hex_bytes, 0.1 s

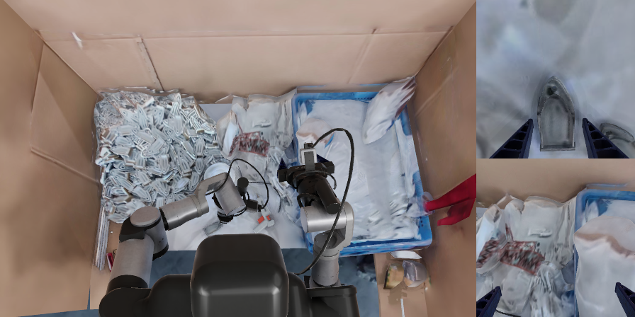R 178 1082 390, -14 56 82, 99 1 17, 103. L -61 1356 277, -1 100 -1, -12 -1 -99, 47. Camera 1369, -1 94 34, 100 1 0

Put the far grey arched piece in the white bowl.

800800800800800800000800800800800800800955
